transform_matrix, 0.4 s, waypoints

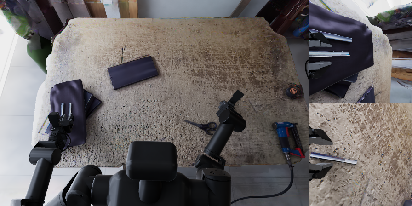R 519 -455 24, 47 -36 -80, -63 -77 -2, 40. L 372 507 99, 81 12 -57, 15 -99 0, 32. Camera 20 -13 1244, 37 2 -93, 5 -100 0
right matrix: 0.614 -0.632 0.473 0.519 -0.519 -0.775 -0.362 -0.455 0.595 -0.023 -0.804 0.024; gripper: 0.040
left matrix: 0.562 0.147 0.814 0.372 0.084 -0.989 0.120 0.507 0.823 0.001 -0.568 0.099; gripper: 0.032

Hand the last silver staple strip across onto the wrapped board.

right matrix: 0.619 -0.632 0.467 0.517 -0.511 -0.775 -0.371 -0.460 0.596 -0.009 -0.803 0.017
left matrix: 0.561 0.149 0.814 0.364 0.082 -0.989 0.124 0.507 0.824 -0.003 -0.567 0.143
